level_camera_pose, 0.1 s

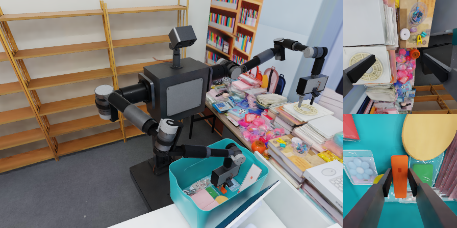R 272 953 690, -1 100 0, -85 -1 -53, 24. L 768 618 1005, 3 100 -9, -95 0 -33, 82. Base. Camera 997, 0 56 83, 100 0 0
R568738422499600500415499447024 L692655501503600491405500467082 B500500500

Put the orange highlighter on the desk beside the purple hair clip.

R568729423499600500415499447000 L692655501503600491405500468082
